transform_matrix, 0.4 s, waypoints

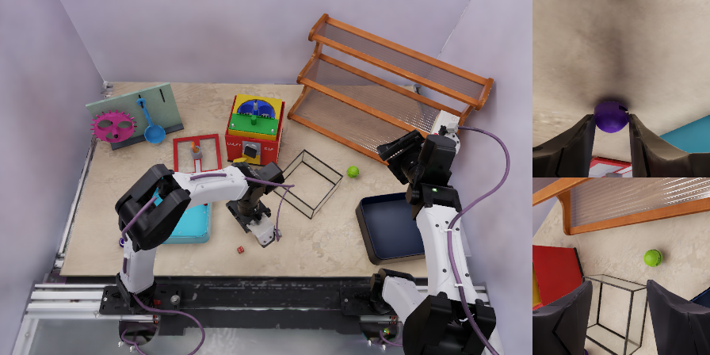R 328 -325 216, 86 -5 -51, -41 -68 -61, 52. L 257 59 21, 4 2 -100, -62 78 -1, 32. Camera -155 3 963, 48 -2 -88, 0 -100 2
right matrix: 0.319 -0.405 0.857 0.328 -0.729 -0.682 -0.051 -0.325 0.605 -0.609 -0.513 0.216; gripper: 0.052
left matrix: -0.783 -0.621 0.042 0.257 -0.621 0.784 0.015 0.059 -0.043 -0.014 -0.999 0.021; gripper: 0.032

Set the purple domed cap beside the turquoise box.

right gripper: 0.053
left matrix: -0.791 -0.611 0.035 0.257 -0.611 0.791 0.010 0.057 -0.033 -0.013 -0.999 0.020; gripper: 0.000
